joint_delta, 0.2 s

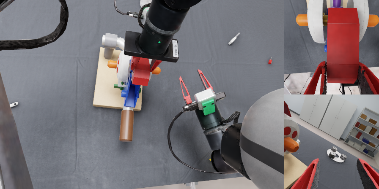R joints -14 148 -36 -146 -88 45, 360 -78 214, 97 26 1, 22 -87 44, 44. L joints -52 163 -70 -14 89 -84, 364 71 269, -11 0 -99, -14 -99 1, 35. Camera 153 198 700, 31 -25 -92, -10 -97 24

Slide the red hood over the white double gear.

R500500500500500500501 L505498499493504502465
